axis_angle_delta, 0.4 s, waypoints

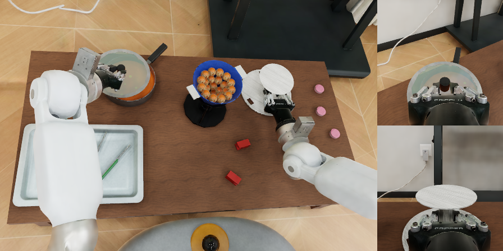R 657 -265 259, 97 -1 -24, -1 -100 0, 26. L 670 206 304, 66 -39 -64, -51 -86 0, 23. Camera 158 198 1068, 39 -20 -90, -10 -98 18

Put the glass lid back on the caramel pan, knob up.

right position: -0.1 0.0 -0.1; rotation: -0.29 0.93 -0.21 0.2; gripper: 1.2
left position: 0.2 -1.6 0.3; rotation: 0.86 -0.30 0.41 0.3; gripper: 0.7
